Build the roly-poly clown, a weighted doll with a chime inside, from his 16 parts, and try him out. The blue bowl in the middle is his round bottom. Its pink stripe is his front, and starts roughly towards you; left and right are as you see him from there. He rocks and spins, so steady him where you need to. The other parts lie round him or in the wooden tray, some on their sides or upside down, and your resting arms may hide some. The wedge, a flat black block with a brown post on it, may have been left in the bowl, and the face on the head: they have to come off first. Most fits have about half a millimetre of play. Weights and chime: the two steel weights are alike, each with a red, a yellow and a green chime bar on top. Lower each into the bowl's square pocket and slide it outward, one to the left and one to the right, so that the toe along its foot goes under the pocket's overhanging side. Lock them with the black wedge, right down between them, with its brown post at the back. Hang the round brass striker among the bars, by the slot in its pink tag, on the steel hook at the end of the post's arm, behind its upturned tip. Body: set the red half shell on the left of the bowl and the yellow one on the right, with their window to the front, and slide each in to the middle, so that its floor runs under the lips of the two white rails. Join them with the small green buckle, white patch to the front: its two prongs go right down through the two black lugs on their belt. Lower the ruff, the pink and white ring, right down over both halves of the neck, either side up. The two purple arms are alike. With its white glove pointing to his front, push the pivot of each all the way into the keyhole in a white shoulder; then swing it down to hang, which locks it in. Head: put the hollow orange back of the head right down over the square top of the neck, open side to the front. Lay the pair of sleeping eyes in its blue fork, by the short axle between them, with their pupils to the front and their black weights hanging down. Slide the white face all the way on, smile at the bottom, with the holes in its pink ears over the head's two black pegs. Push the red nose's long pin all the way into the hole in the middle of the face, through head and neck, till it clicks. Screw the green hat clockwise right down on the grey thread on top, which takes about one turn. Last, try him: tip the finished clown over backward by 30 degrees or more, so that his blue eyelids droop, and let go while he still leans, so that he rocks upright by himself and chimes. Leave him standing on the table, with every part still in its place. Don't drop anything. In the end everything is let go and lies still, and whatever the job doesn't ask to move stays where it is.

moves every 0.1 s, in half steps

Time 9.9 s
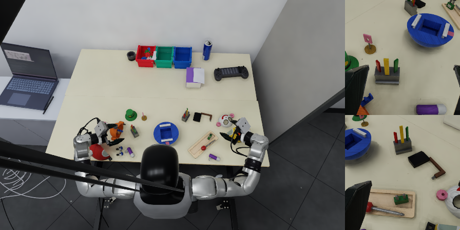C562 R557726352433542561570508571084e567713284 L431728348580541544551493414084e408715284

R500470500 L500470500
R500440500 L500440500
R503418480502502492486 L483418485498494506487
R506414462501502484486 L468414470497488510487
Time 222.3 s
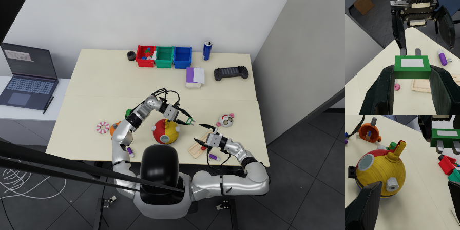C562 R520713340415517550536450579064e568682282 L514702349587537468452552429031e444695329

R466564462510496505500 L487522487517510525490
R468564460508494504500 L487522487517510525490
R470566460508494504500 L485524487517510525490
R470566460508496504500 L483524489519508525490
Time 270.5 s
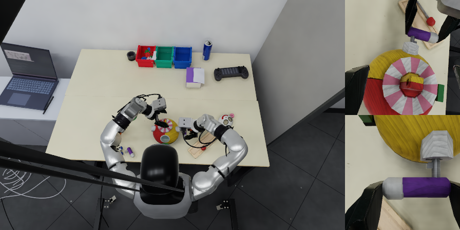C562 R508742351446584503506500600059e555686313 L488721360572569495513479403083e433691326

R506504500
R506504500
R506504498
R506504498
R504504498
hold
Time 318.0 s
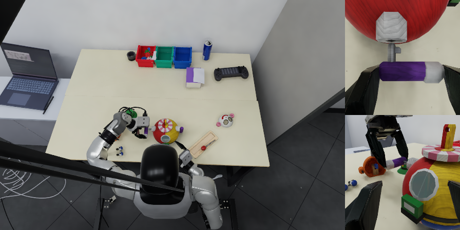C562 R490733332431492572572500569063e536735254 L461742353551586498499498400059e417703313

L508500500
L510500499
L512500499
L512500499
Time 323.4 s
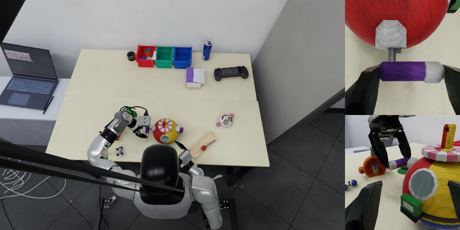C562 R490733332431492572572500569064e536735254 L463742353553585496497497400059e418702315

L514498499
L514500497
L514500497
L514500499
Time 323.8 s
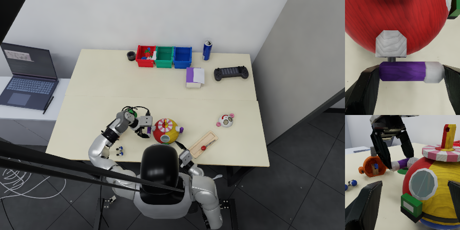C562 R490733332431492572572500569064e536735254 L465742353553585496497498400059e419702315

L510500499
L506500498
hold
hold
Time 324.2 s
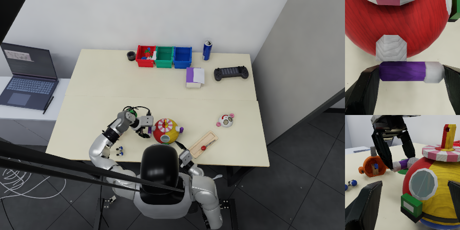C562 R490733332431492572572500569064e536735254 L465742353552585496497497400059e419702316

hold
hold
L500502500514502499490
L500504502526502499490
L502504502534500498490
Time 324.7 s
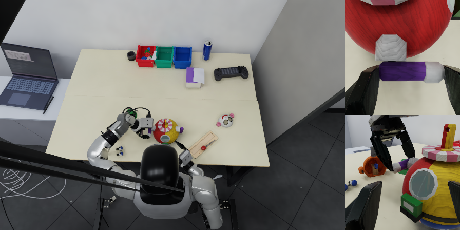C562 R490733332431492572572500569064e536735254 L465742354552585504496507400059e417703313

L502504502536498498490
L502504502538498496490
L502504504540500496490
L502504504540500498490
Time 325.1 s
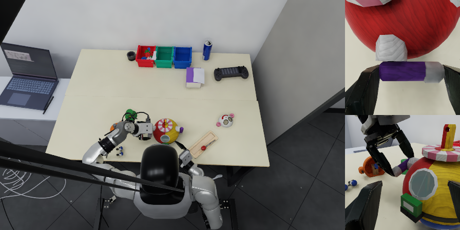C562 R490733332431492572572500569064e536735254 L465743354554581524498530405059e413704307

L502504504540500498490
L502504504540500498490
L502504504540500498490
L502502504540500498490
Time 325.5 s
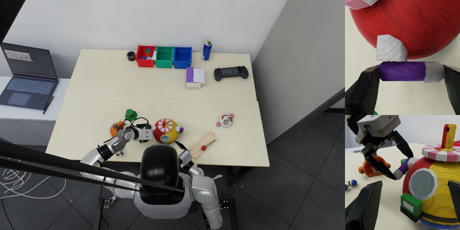C562 R490733332431492572572500569064e536735254 L466744355554572543498552415059e410706301

L502502504540500498490
L502502504540500500490
L500502504542500500490
L500502504542500500490
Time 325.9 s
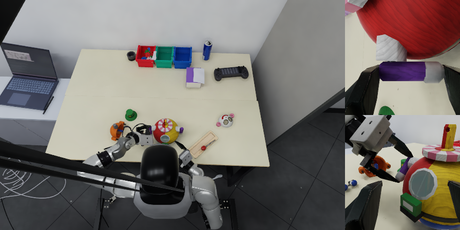C562 R490733332431492572572500569064e536735254 L466745356554559559500571429059e409708297

L500502504542500500490
L500502504542500500490
L502504504540500500490
L500504504540500500490
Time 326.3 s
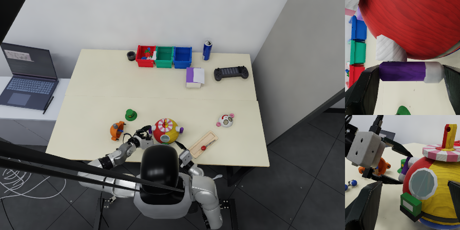C562 R490733332431492572572500569064e536735254 L466745357554543572501586449059e409711294

L500504504540500500490
L500502502542500500490
L500504502542500500490
L500502502540500500490
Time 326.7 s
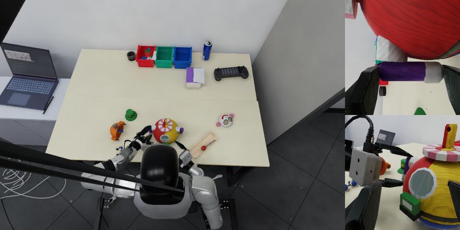C562 R490733332431492572572500569064e536735254 L466745358554523581502596472059e410716292

L500502502540500500490
L500502500538500500490e517536487
L500502498536500500490e517534487
L500502498524500501490
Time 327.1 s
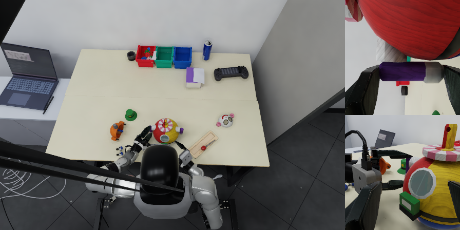C562 R490733332431492572572500569064e536735254 L466745359553504585503600493059e413722291

L500502496512502501490
L500502494
L500502492
L500502492
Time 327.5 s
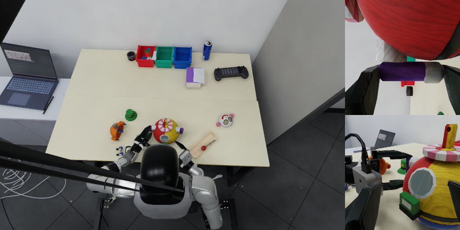C562 R490733332431492572572500569064e536735254 L466745359554502584502600497059e413723291

L500502492
L502502494
L502502496
L502502496
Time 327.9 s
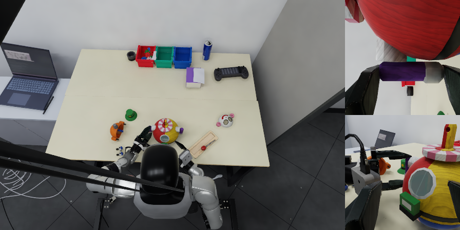C562 R490733332431492572572500569064e536735254 L465745359554501584502600497059e413723290

L502502496
hold
hold
hold
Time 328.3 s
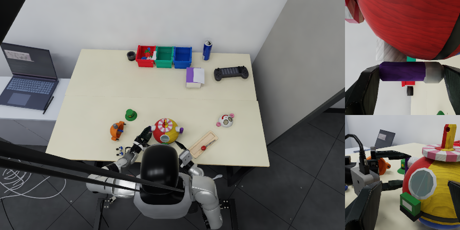C562 R490733332431492572572500569064e536735254 L465745359554501584502600497059e413723290

L500500500500500500514
L500500502500500500514
L498500502500500500512
L494502504
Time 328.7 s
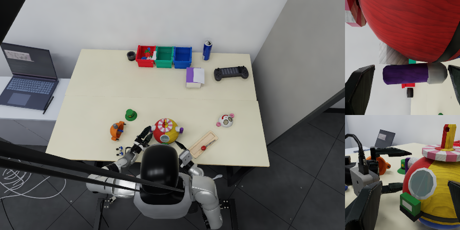C562 R490733332431492572572500569064e536735254 L466745358555501584503600497072e413722290

L485502491
L477502479
L477498475
L485494487
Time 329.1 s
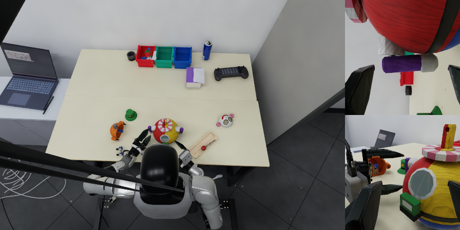C562 R490733332431492572572500569064e536735254 L464746354555502584502600496073e411721287

L487494491
L485498491
L485498491
L485498491
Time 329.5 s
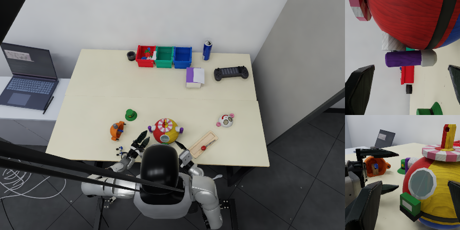C562 R490733332431492572572500569064e536735254 L462745352555501584503600497073e410719286

L485498491
L485498491
L488498493
L492498496
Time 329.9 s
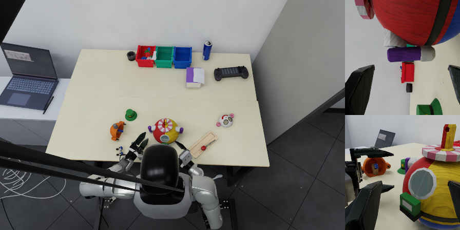C562 R490733332431492572572500569064e536735254 L461745350555501584503600497073e409718284

L494500502
L494500504
L492502504
L492502504
L494502504
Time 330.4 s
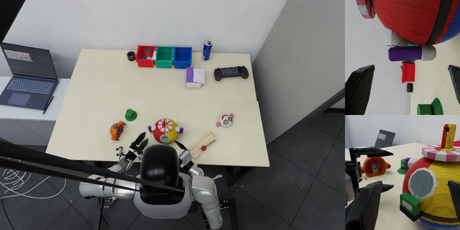C562 R490733332431492572572500569064e536735254 L460745350555501584503600497073e409718284

L496502502
hold
hold
hold
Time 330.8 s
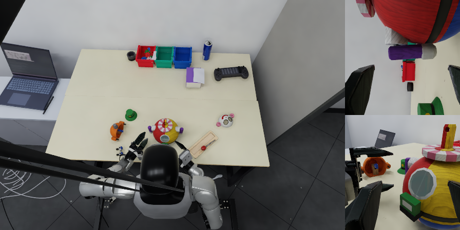C562 R490733332431492572572500569064e536735254 L460745350554501584502600497073e409718284

L494500498495496488462
L490498499493492476462
L484494499490490464476
L482490499488488459494
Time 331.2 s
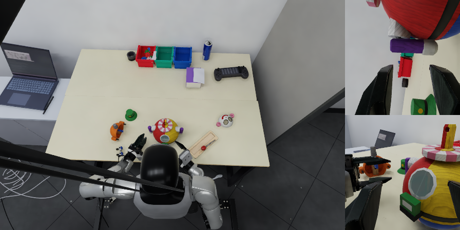C562 R490733332431492572572500569064e536735254 L458745350550498586515599494035e409718283

L476490499488488457500
L472488500488488455500
L468488500488488455500
L466490500488488455500
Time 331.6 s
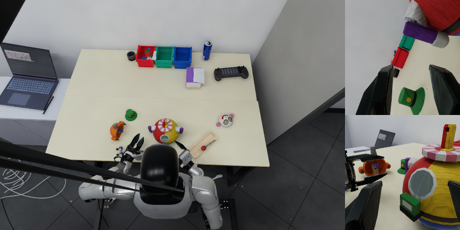C562 R490733332431492572572500569064e536735254 L453743349542493590541591488035e409718281

L462490502488488455500
L458490504488488455500
L456488504488488455500
L452490507488488457500
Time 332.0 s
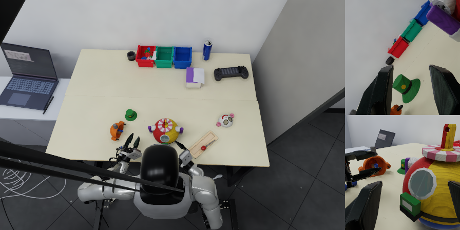C562 R490733332431492572572500569064e536735254 L446742350534490594563576485035e409717279

L450490507488486457500
L448490507488486455500
L448490507488488455500
L446492509488488455500
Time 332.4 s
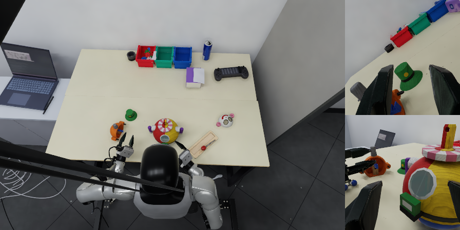C562 R490733332431492572572500569064e536735254 L438741351524490597582556485035e408716278

L444492509488488457500
L444494507488486457500
L442494507488486457500e499496486
L444496507488486459500e499496486
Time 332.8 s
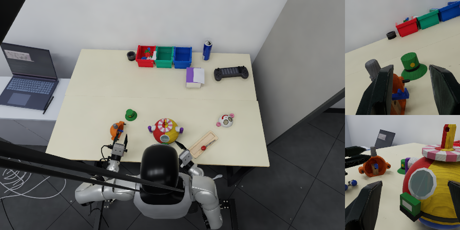C562 R490733332431492572572500569064e536735254 L429741352515494599594532488035e408714277

L458494506494490470500
L466496506495492474500
L466500504495492476500
L466504502493492476500
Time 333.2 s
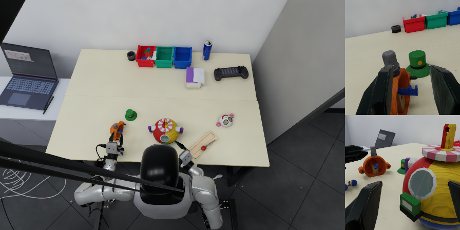C562 R490733332431492572572500569064e536735254 L424740353510496599598516491035e407714276

L472504502495492482500
L476504499495494484500
L480506499495494486500
L478508499495494484500
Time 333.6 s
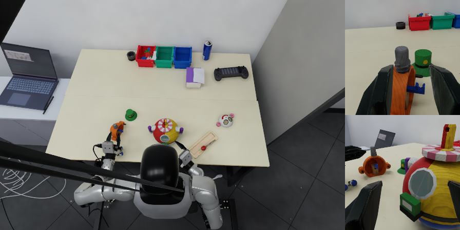C562 R490733332431492572572500569064e536735254 L420741353506498600600506495035e407714276

L480508499495494484500
L482508499495494488500
L488506497496496494500
L494504498
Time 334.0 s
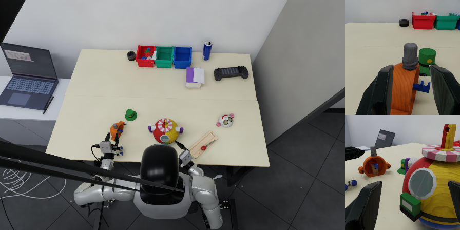C562 R490733332431492572572500569064e536735254 L418742353503500600600500497035e407713276

L496502498
hold
hold
L501502518500502500500
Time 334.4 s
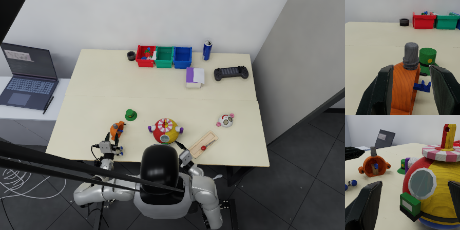C562 R490733332431492572572500569064e536735254 L418741353503500600600500497035e407713276

L504504538
L503506548498502502500
L502508542
L500508538
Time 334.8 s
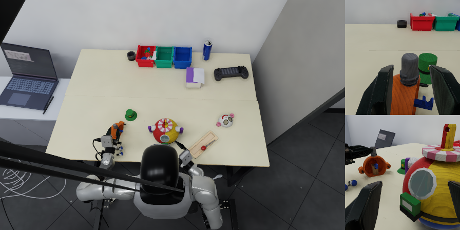C562 R490733332431492572572500569064e536735254 L419741361505499600600501495035e408716280

L500506538
L499504524
L499504510
L498502502500500500466
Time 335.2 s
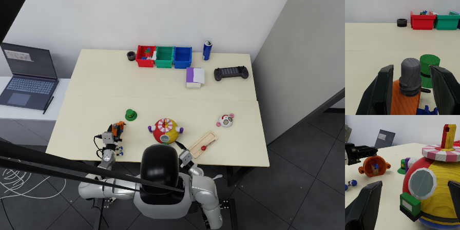C562 R490733332431492572572500569064e536735254 L419742364505501600600501495028e409717283

L498500504502500500466
L498498504502500500481
L500498504500498500484
L500500502500500500484
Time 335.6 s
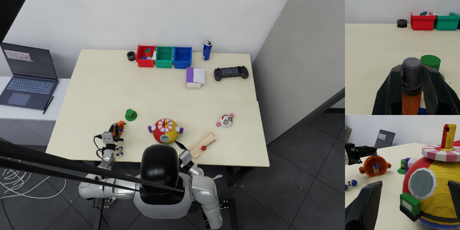C562 R490733332431492572572500569064e536735254 L419742365505500600600501495018e409717283

L502500502500500500484
L500482500
L500464500
L500448500
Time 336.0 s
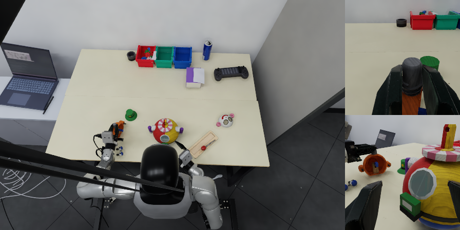C562 R490733332431492572572500569064e536735254 L419739365505502600600502495018e408715283

L500442502
L500462500
L500480500
L498490500
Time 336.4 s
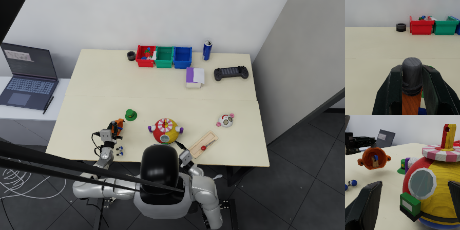C562 R490733332431492572572500569064e536735254 L419735365505501600600501495018e406710283

L496490500
L496492500
L498494502
L498496502
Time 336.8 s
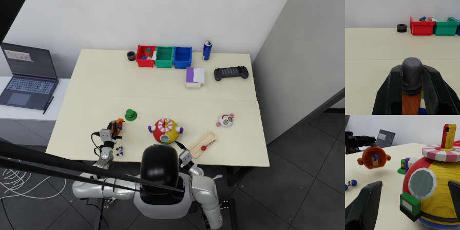C562 R490733332431492572572500569064e536735254 L419734365505501600600501495018e406710282

L498496500
hold
hold
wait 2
R506494506512496495500 L514480501500512500490
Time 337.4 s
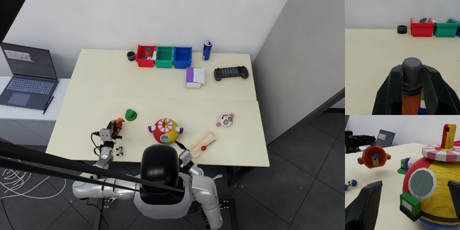C562 R490733332431491571572500570064e536735255 L419733365505500600600501495018e406709283

R511488511522492493500 L526458505500526500490
R517484517532488490500 L544440504500536500490
R521484519532486492500 L550438501500538498490
R519488515524490495500 L542454500500528496490
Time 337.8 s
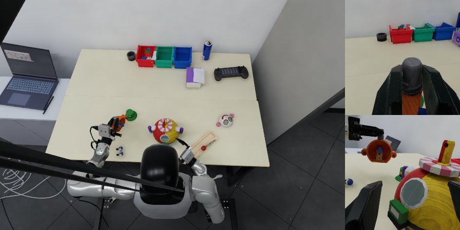C562 R492731334425484564566484574064e539737260 L425723365525500597597502475018e404700284

R521488515524490495500 L544456498500528496490
R521484517528488492500 L550450497500532496490
R521486517524490495500 L544454498500528498490
R523486519522490493500 L548454497500528498490
